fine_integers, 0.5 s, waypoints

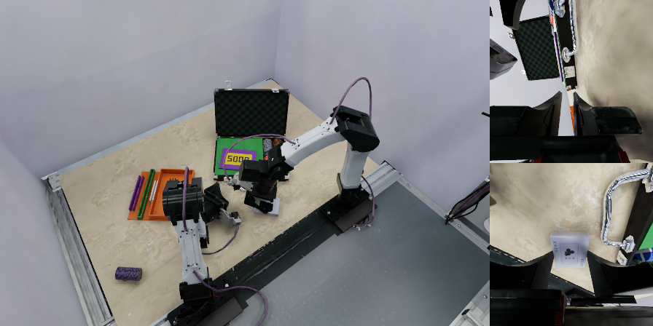R 166 -61 28, 17 16 -97, 70 -71 1, 72. L 307 59 44, 37 -90 -24, -9 22 -97, 22. Camera -248 336 980, 50 -36 -78, -58 -82 1
16552,-6063,2759,-28124,-11572,-3303,7175,30710,5859,4435,-4474,22571,-17650,2235

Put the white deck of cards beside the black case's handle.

17035,-5535,2847,-28059,-11365,-3677,5598,30707,5857,4461,-4471,22575,-17647,2250
